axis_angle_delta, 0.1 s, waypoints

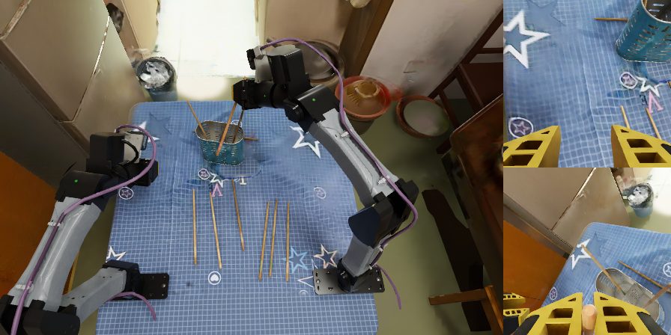R 409 -2 356, 54 70 -47, 50 -71 -49, 3. L 284 252 208, 62 -15 -77, -17 -98 6, 33. Camera -110 -19 920, 47 -2 -88, -3 -100 1

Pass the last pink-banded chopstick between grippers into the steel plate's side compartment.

right position: 4.7 -1.6 2.2; rotation: -0.60 -0.78 -0.17 16.6; gripper: 0.0
left position: -0.1 1.5 0.0; rotation: 0.88 0.38 0.27 4.1; gripper: 3.3
